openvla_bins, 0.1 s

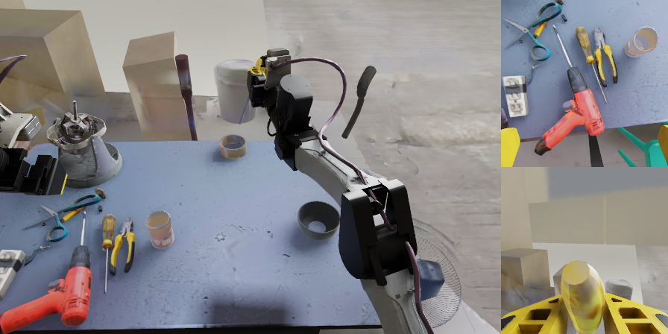R 23 -225 828, -31 -78 54, 95 -21 25, 23. L -369 30 583, 6 39 92, 100 3 -7, 94. Camera 709, 0 -76 -65

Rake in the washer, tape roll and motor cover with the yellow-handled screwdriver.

128 128 128 128 128 128 0 128 128 128 128 128 128 255
